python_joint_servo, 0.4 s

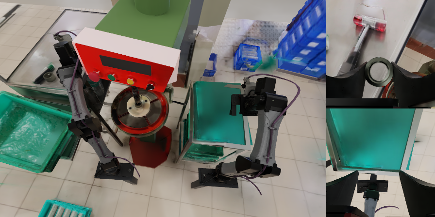R joints -10 85 111 -88 -4 -10, 269 -351 307, 48 0 -88, 2 -100 1, 87. L joints 23 114 137 -42 -3 -1, 501 529 392, 85 41 -33, 43 -90 1, 49. Camera -126 21 976, 51 2 -86, 6 -100 1
right.servo_j([-0.175, 1.477, 1.937, -1.536, -0.078, -0.179])
right.gripper.move(0.087)
left.servo_j([0.395, 1.985, 2.383, -0.734, -0.044, -0.020])
left.gripper.move(0.049)

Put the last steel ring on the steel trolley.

left.servo_j([0.414, 2.106, 2.549, -0.823, -0.022, -0.012])
left.gripper.move(0.006)
